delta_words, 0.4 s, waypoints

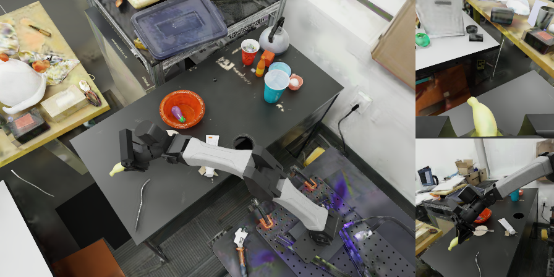R -259 939 384, -87 47 -11, -17 -8 98, 26. Camera 1071, 1 89 46, 100 -1 0

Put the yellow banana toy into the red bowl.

R right 89 down 1 away 152 tipnear 2 cw 29 tipleft 1 close 6
